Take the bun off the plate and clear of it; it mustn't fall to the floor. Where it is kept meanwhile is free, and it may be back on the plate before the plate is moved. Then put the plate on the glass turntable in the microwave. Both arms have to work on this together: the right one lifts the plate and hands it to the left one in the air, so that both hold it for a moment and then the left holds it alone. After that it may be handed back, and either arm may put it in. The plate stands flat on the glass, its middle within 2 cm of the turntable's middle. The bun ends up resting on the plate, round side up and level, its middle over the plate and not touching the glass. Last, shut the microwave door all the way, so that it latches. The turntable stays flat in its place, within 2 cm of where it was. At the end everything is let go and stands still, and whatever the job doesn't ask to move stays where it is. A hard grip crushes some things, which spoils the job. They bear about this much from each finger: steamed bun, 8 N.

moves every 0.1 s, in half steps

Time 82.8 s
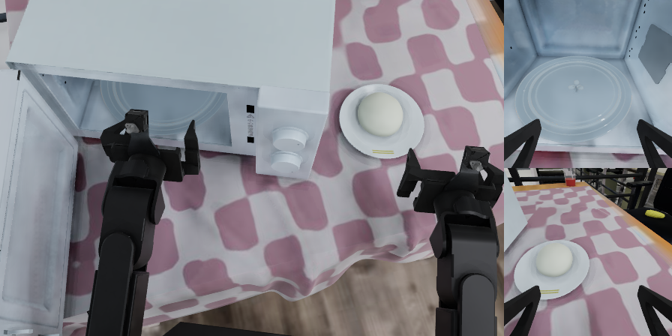C567 R581672327511536593599498489099e578670207 L467668341512533594599497489099e443671222

R482508520492500501500
R469522540484502502500
R451518560487500506500
R447524559487498506500
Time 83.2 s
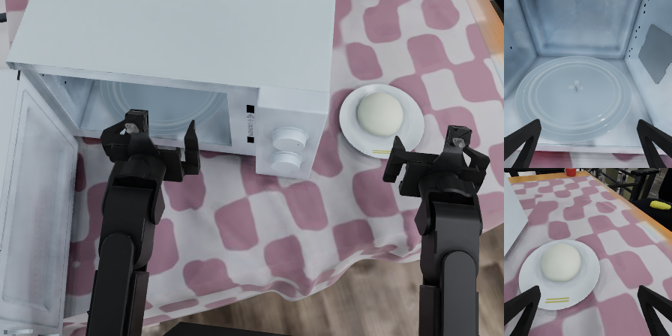C567 R576674334511544589599499488099e574671215 L467668341512533594599497489099e443671222

R460532547484500502500
R464530539484500502500
R468522534488500503500
R475518527490498503500
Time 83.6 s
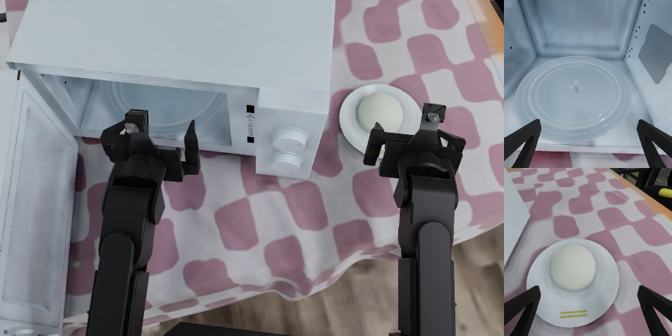C567 R570678341511551585599500487099e570671225 L467668341512533594599497489099e443671222

R480520521490498501500e508494529
R484516518494500499500e513494525
R484514516494498499500
R496514513494498499500
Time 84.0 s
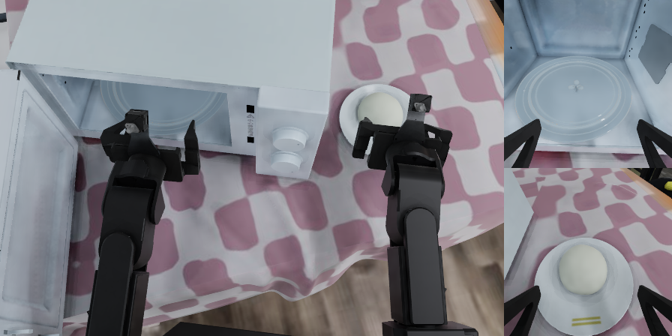C567 R566679344510555583599501487099e570670229 L467668341512533594599497489099e443671222

R496512513
R492512513494500499500
R492514513494500499500
R491508511e510496515
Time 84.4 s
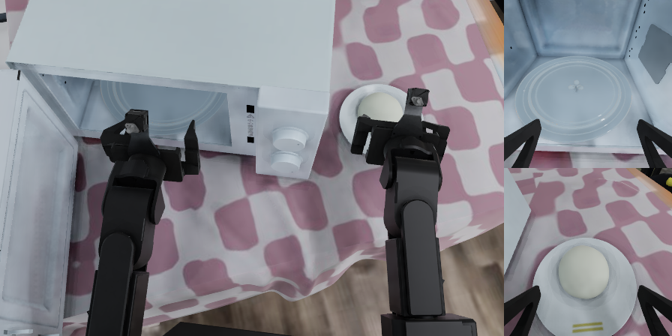C567 R565680346511557582599501486099e570670232 L467668341512533594599497489099e443671222

R493508505e513496508
R496508500
R508508501
R508508501
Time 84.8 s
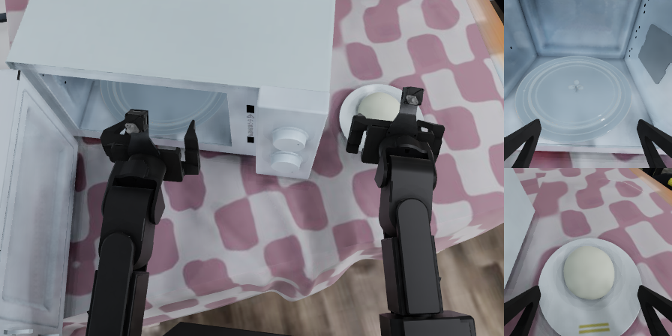C567 R564680347510557582599501487099e571670232 L467668341512533594599497489099e443671222

R506508501
R504504501
hold
hold
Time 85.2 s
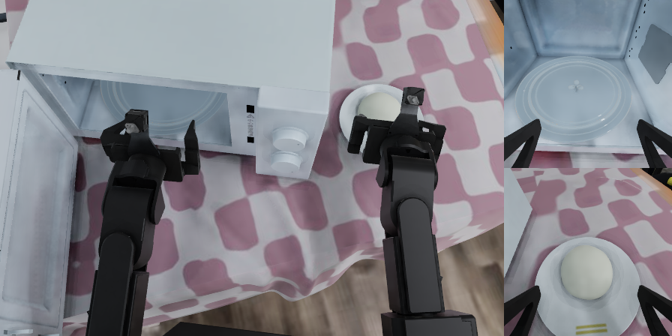C567 R565681347511557581599500487099e571669233 L467668341512533594599497489099e443671222

hold
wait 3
R500520520
R503534538
R502534532
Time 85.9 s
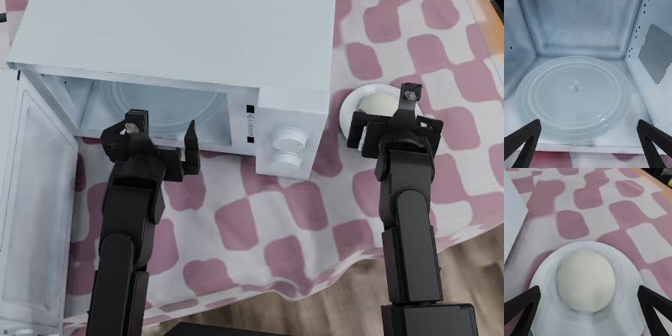C567 R565684352511556582599499487099e572669236 L467668341512533594599497489099e443671222

R499530524
R497530521
R498530520e509492523
R494522519e511492521
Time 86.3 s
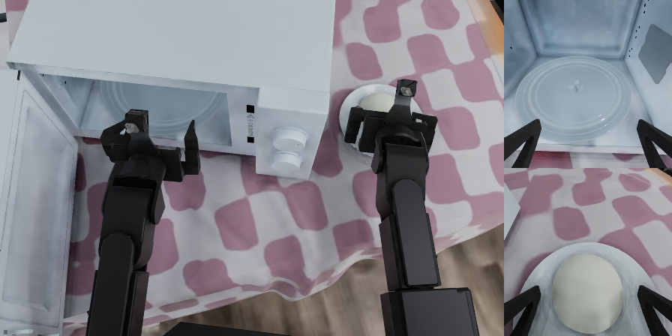C567 R565689356510557582599500487099e572667240 L467668341512533594599497489099e443671222

R495514511
R503514506498500500495
R502516504500500500495
R503514506
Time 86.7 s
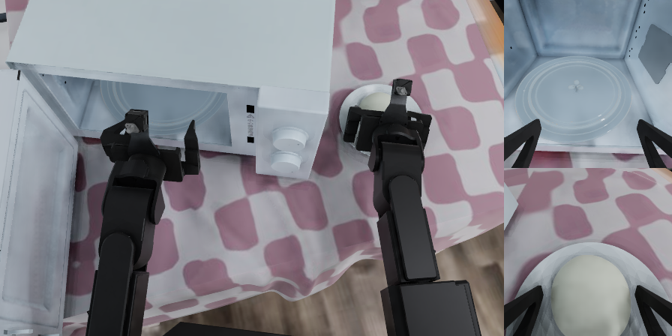C567 R565692357510557582599500487094e573667242 L467668341512533594599497489099e443671222

R503514506
R501514508
R501512506
R498508502
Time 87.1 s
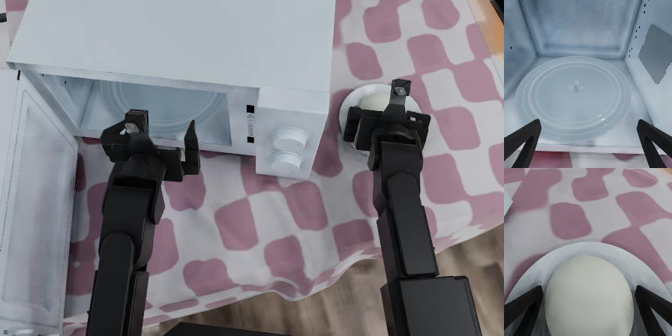C567 R565694359511557582599499487094e573666243 L467668341512533594599497489099e443671222

R498504500e508498503
R498504498e508498503
R498504498
R500504498
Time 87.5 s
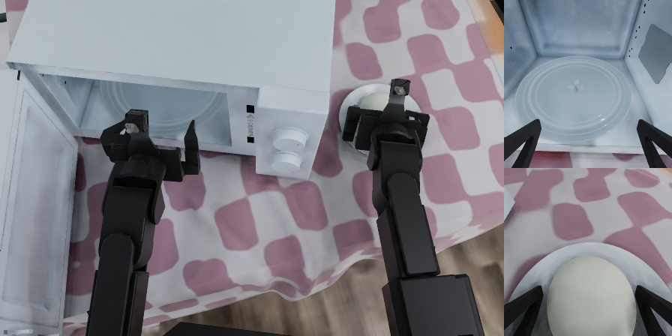C567 R565693359510556582599500488094e574666244 L467668341512533594599497489099e443671222

R500504498
R500504498
R500504498
R500504498
R500504498
hold
R500502498498500500487
R500502500498500500487
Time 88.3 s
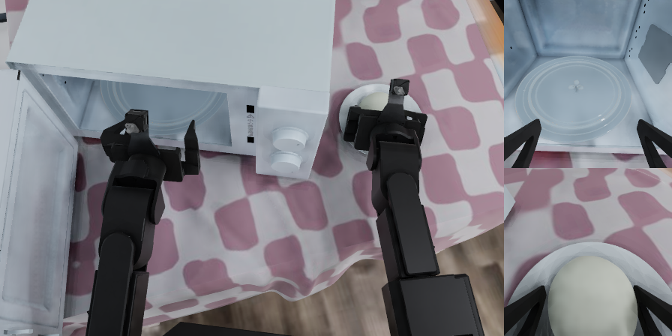C567 R565694359510557582599500488084e574666244 L467668341512533594599497489099e443671222

R502502500500500500494
hold
hold
hold
R502498500500500502491
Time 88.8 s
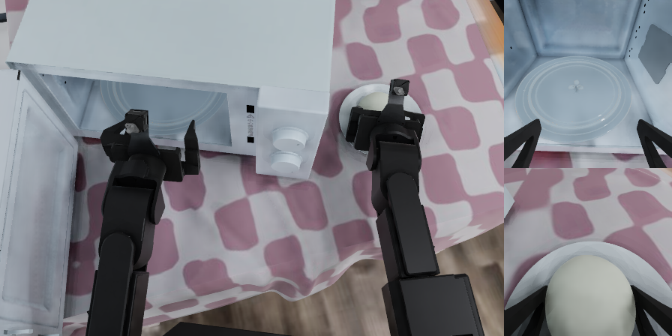C567 R565694359510557582599500488079e574666244 L467668341512533594599497489099e443671222

R502500500500500500491
R502498500500500500495
hold
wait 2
R500470502
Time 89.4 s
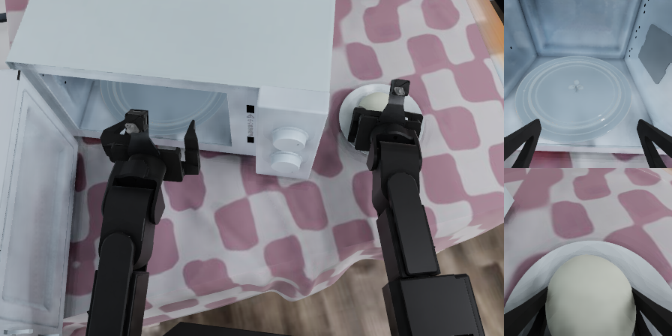C567 R565694359510558581599500488073e575666244 L467668341512533594599497489099e443671222

R500444502
R512432502
R525424505508500499500
R543438505508500499500
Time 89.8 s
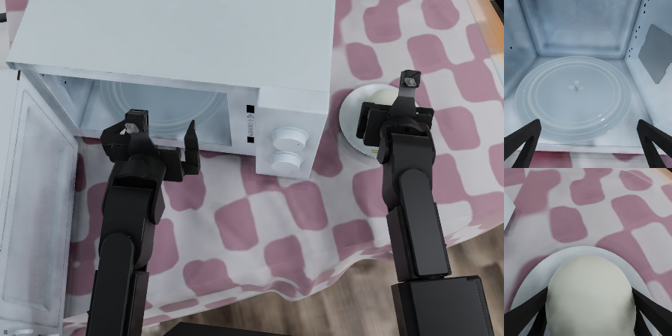C567 R568687357510560579599499488073e578665243 L467668341512533594599497489099e443671222

R553448508510500501500
R563458506508502501500
R563462506506502499500
R561464507506502499500
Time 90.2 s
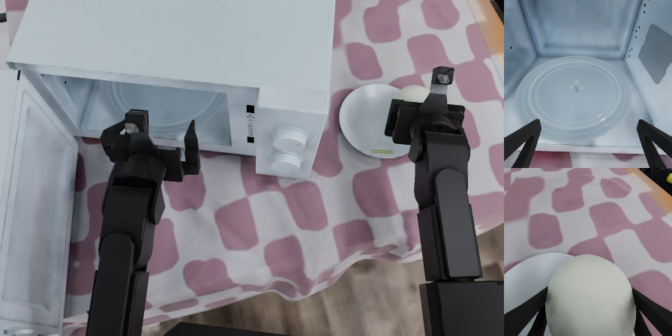C567 R580684357510560579599499488073e585664242 L467668341512533594599497489099e443671222

R562464509506500501500
R557466507506500501500
R553468508506502499500
R539474505
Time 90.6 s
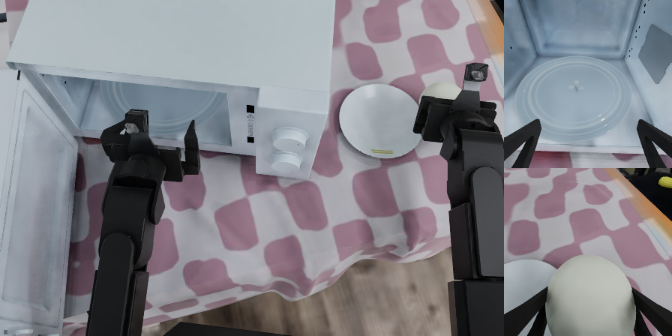C567 R591681357510559580599499488073e591662241 L467668341512533594599497489099e443671222

R521480505
R519480508
R517480508
R521480507
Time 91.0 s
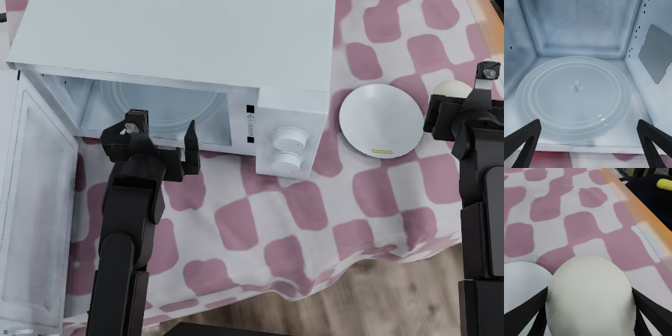C567 R595680356510559580599499488073e594661241 L467668341512533594599497489099e443671222

R521484505
R515486506
R515488506
R517486506
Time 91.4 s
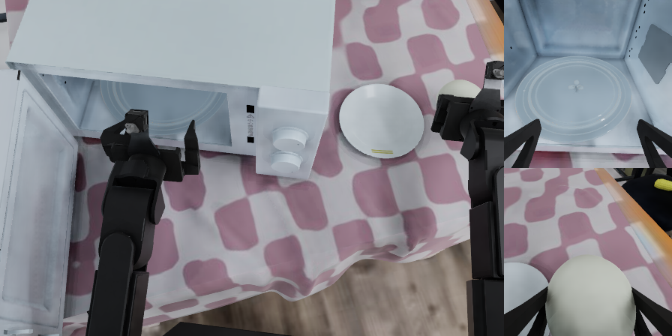C567 R598680356510559580599499488073e596660240 L467668341512533594599497489099e443671222

R515486506
R507486507
R501486508
R499486508
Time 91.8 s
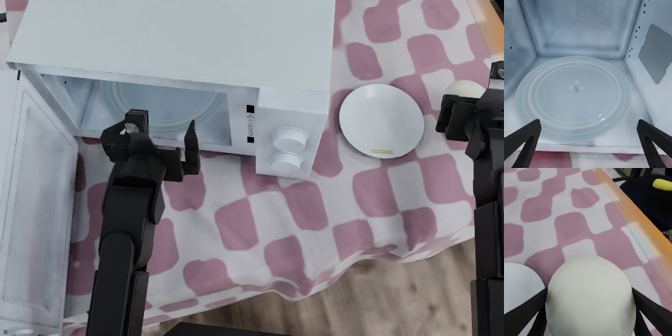C567 R599680356510559580599499488073e596660240 L467668341512533594599497489099e443671222

R499486508
R499488506
R499494504
R496496502
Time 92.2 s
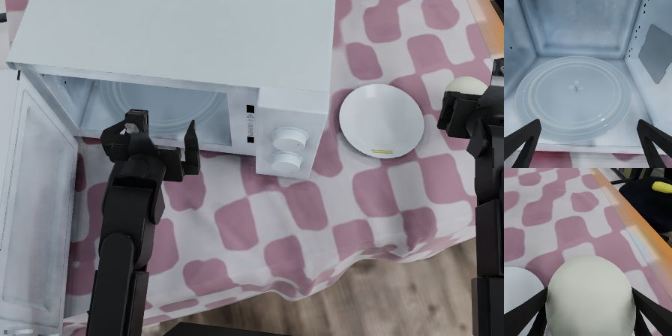C567 R599678357510558581599500487073e596660241 L467668341512533594599497489099e443671222

R496498500
hold
R472506499
R447514498
R421522498
R407520497
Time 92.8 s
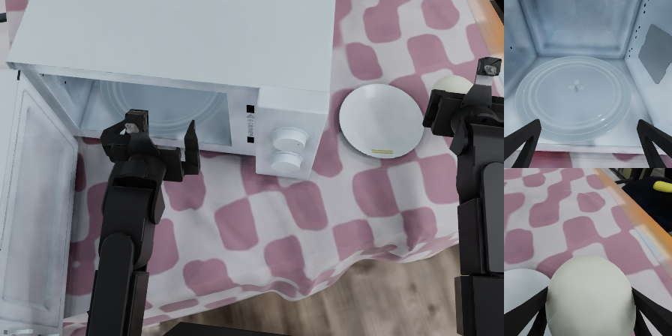C567 R592679358511557581599500486073e591661242 L467668341512533594599497489099e443671222

R414524490
R420524490
R420522490
R418520492
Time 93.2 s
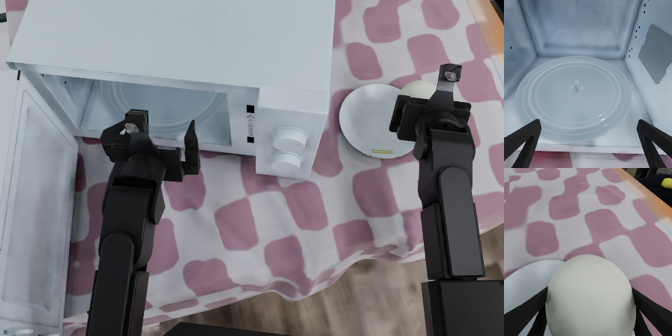C567 R579683358511557581599500486073e584664242 L467668341512533594599497489099e443671222

R442516491
R452518490
R459522491
R457524491
